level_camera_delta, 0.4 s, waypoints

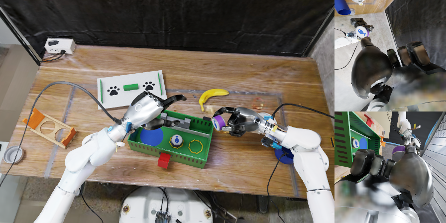R 182 763 344, -93 -10 -35, 36 -45 -82, 48, tips -32 -133 241, -30 -193 242, -7 -144 142, 13 -146 137, 32 -150 128. L 37 698 364, 82 49 29, 21 -74 64, 69, tips -41 130 234, -42 212 235, -12 153 144, 5 159 133, 24 162 123. Camera 1038, 0 89 46, 100 0 0

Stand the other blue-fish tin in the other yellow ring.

R445480515481504531452t500500500i500501500 L500501499500500500503t500500500i500499500
